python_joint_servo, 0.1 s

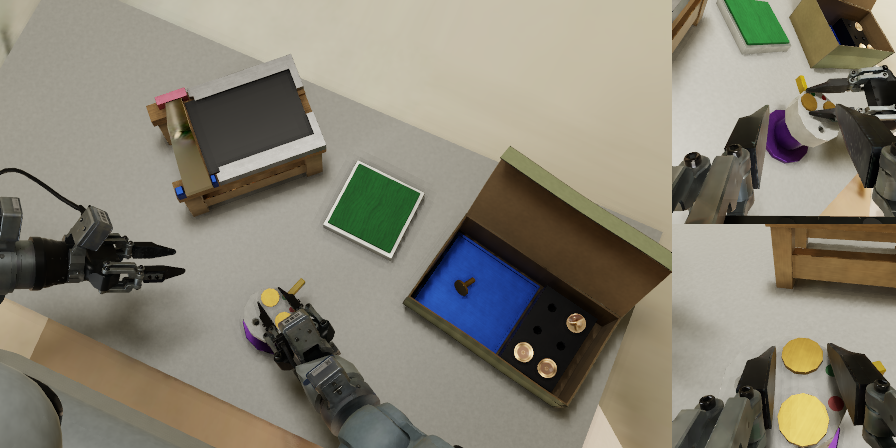R joints -37 40 -68 94 34 14 12, 282 -11 119, 44 74 -52, 86 -51 0, 36. L joints 35 -15 70 -109 -79 -22 10, 263 124 214, 46 -74 -49, -48 -68 56, 44. Camera 140 -180 1380, 22 10 -97, 41 -91 0
right.servo_j([-0.645, 0.701, -1.183, 1.640, 0.600, 0.249, 0.203])
right.gripper.move(0.036)
left.servo_j([0.606, -0.268, 1.219, -1.902, -1.379, -0.389, 0.179])
left.gripper.move(0.044)

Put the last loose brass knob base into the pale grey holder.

right.servo_j([-0.639, 0.683, -1.181, 1.670, 0.601, 0.235, 0.204])
right.gripper.move(0.043)
left.gripper.move(0.045)
